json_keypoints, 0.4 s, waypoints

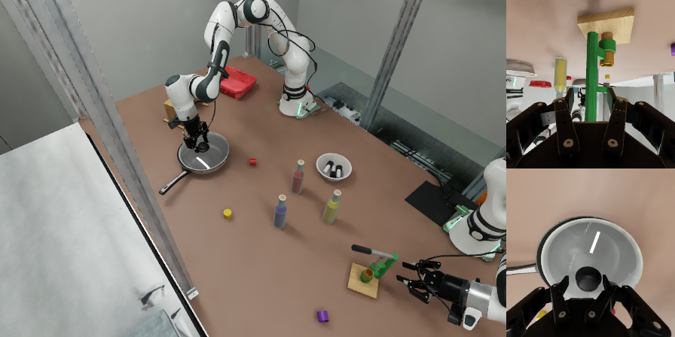R 606 -505 85, -10 25 -96, -92 -40 -1, 76. L 408 442 150, 23 -86 -45, 96 27 -3, 51. Camera 1019 443 1100, -39 -52 -76, -80 61 0
{"right": {"points": [617.8, -534.2, 200.4, 650.2, -485.5, 85.1, 561.9, -523.8, 84.3]}, "left": {"points": [380.2, 545.7, 204.2, 441.6, 451.6, 149.2, 373.4, 432.6, 151.1]}}

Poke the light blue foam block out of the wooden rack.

{"right": {"points": [615.7, -534.6, 212.3, 647.0, -485.9, 96.7, 558.7, -524.5, 96.7]}, "left": {"points": [383.0, 546.1, 200.0, 443.9, 452.5, 143.6, 376.2, 433.7, 145.6]}}
